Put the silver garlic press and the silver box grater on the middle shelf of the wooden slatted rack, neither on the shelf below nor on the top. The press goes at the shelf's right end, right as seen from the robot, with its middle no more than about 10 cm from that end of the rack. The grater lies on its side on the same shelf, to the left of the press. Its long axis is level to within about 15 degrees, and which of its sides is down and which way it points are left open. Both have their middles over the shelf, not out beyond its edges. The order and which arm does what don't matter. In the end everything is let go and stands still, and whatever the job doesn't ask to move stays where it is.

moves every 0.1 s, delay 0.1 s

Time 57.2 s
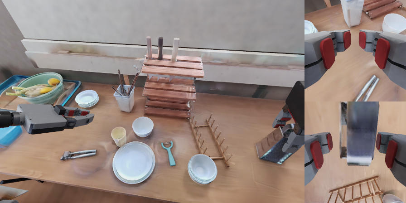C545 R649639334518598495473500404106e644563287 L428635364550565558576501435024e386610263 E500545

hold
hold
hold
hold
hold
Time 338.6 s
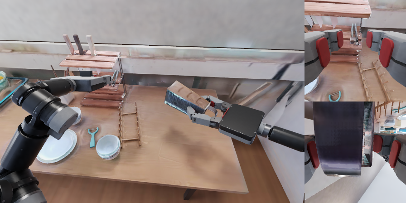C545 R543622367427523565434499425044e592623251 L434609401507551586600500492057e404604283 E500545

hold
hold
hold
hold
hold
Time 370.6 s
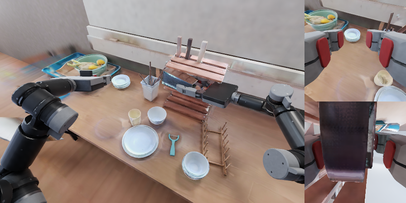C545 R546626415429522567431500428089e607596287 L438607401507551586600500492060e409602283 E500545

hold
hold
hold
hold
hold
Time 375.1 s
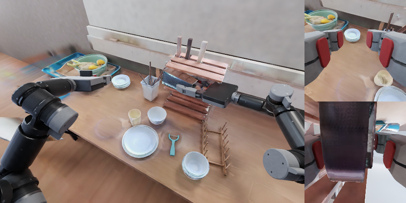C545 R546626415429522567431500428089e607596287 L438607401507551586600500492058e409602283 E500545

hold
hold
hold
hold
hold
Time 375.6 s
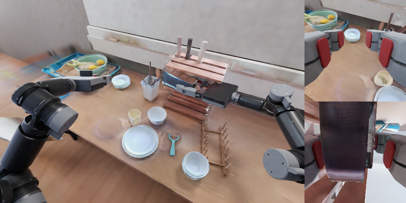C545 R546626415429522567431500428089e607596287 L438607401507551586600500492060e409602283 E500545

hold
hold
hold
hold
hold
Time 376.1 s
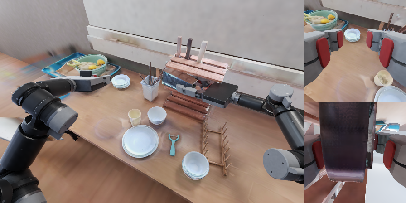C545 R546626415429522567431500428089e607596287 L438607401507551586600500492059e409602283 E500545

hold
hold
hold
hold
hold
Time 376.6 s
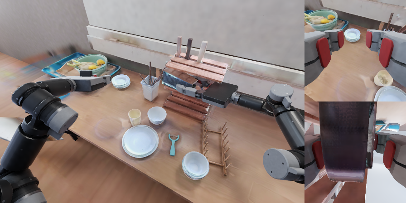C545 R546626415429522567431500428089e607596287 L438607401507551586600500492058e409602283 E500545

hold
hold
hold
hold
hold
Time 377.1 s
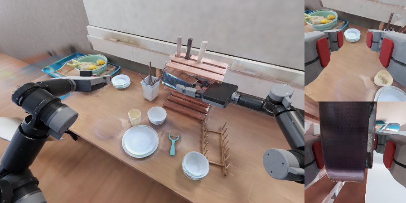C545 R546626415429522567431500428089e607596287 L438607401507551586600500492060e409602283 E500545

hold
hold
hold
hold
hold
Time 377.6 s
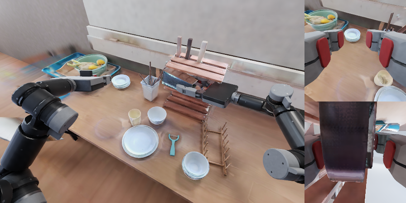C545 R546626415429522567431500428089e607596287 L438607401507551586600500492057e409602283 E500545

hold
hold
hold
hold
hold
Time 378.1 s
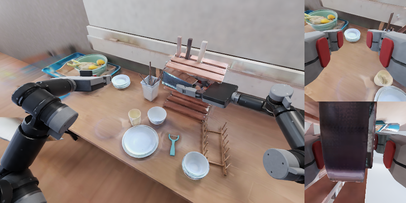C545 R546626415429522567431500428089e607596287 L438607401507551586600500492059e409602283 E500545

hold
hold
hold
hold
hold
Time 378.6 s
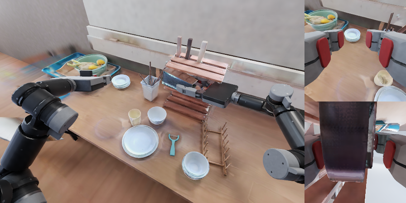C545 R546626415429522567431500428089e607596287 L438607401507551586600500492058e409602283 E500545

hold
hold
hold
R504499495
R508498491
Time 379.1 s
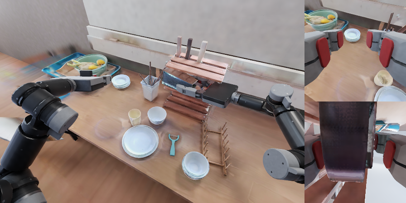C545 R547625415429522567431500427089e607597287 L438607401507551586600500492060e409602283 E500545

R510499490
R507499493
R507499493
R509498491
R510498490
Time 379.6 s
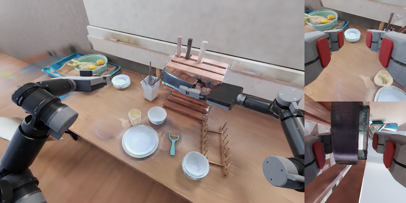C545 R551625410429522567431500427089e608601283 L438607401507551586600500492058e409602283 E500545

R510498490
R510498490
R510498490
R509498491
R509498491
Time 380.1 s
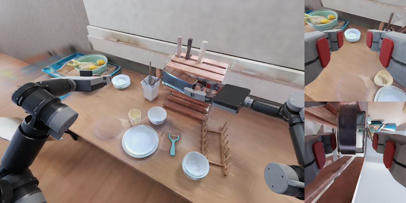C545 R555623405429522567431500427089e609605279 L438607401507551586600500492060e409602283 E500545

R509498490
R510498490
R510498490
R510498490
R510498490
